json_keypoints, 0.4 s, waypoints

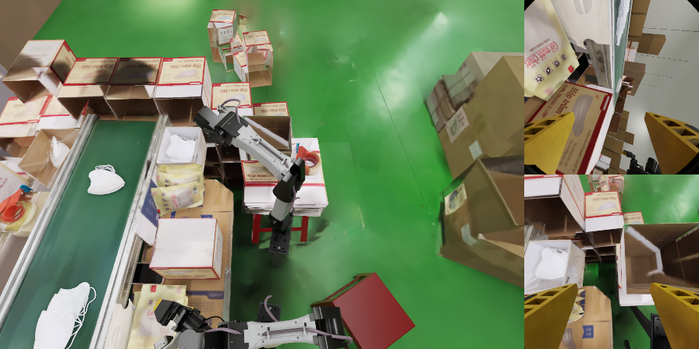R 245 -413 326, 10 -65 -75, -99 -16 1, 93. L 294 180 232, 88 -37 -28, 31 1 95, 93. Camera 10 219 1135, 9 -51 -86, -98 -18 0
{"right": {"points": [233.6, -334.4, 415.6, 301.3, -404.0, 325.2, 189.6, -421.8, 326.1]}, "left": {"points": [188.2, 224.6, 265.6, 311.7, 180.5, 285.3, 276.9, 179.5, 177.9]}}

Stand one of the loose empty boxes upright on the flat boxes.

{"right": {"points": [235.5, -334.9, 415.5, 302.9, -405.6, 325.5, 190.5, -422.9, 326.8]}, "left": {"points": [188.3, 224.6, 265.4, 311.8, 180.3, 285.5, 276.8, 179.3, 177.4]}}
